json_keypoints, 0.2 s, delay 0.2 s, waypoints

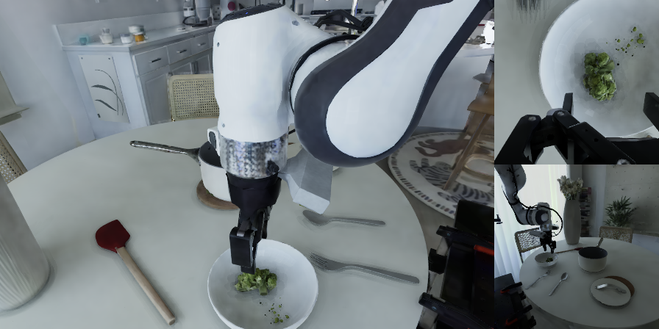R 466 226 99, 0 0 -100, -32 95 0, 68. Camera 276 492 450, 52 -69 -50, -81 -59 -3
{"arm": {"points": [465.9, 225.6, 218.5, 480.7, 184.1, 98.6, 452.2, 267.3, 98.5]}}

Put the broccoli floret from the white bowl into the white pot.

{"arm": {"points": [462.7, 225.6, 170.5, 481.6, 185.7, 50.6, 443.8, 265.1, 50.5]}}
